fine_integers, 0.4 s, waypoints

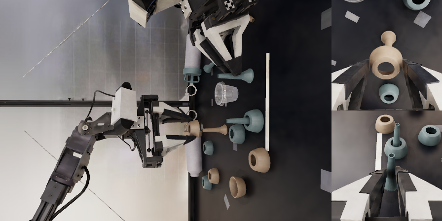R 24 -51 48, 0 93 -37, 100 0 0, 9. L 163 54 81, 1 -2 -100, -50 86 -2, 36. Camera -311 7 198, 99 2 -14, -14 0 -99
2362,-5095,4799,-14820,-14795,-10078,914,16303,5370,8147,-8154,30311,-262,3576

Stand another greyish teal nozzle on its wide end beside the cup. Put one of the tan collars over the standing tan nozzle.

2197,-4668,4038,-14675,-14737,-10135,0,16229,5685,6191,-8164,30353,12,2504
